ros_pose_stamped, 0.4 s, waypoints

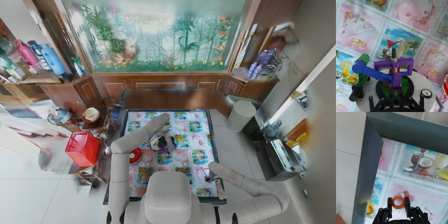R 264 -307 48, 3 -13 -99, -27 95 -13, 24. L 499 44 174, 0 -2 -100, -44 90 -1, 9. Camera -72 14 1237, 64 0 -77, 2 -100 1
right_pose: {position: {x: 0.2638, y: -0.3068, z: 0.0478}, orientation: {x: -0.135, y: 0.989, z: -0.067, w: 0.008}}
right_gripper: {position: 0.0239}
left_pose: {position: {x: 0.4987, y: 0.0443, z: 0.1743}, orientation: {x: 0.227, y: -0.974, z: 0.008, w: 0.004}}
left_gripper: {position: 0.0093}

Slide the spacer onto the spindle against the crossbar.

right_pose: {position: {x: 0.3553, y: -0.1947, z: 0.0589}, orientation: {x: -0.184, y: 0.952, z: -0.030, w: 0.243}}
right_gripper: {position: 0.0000}
left_gripper: {position: 0.0000}
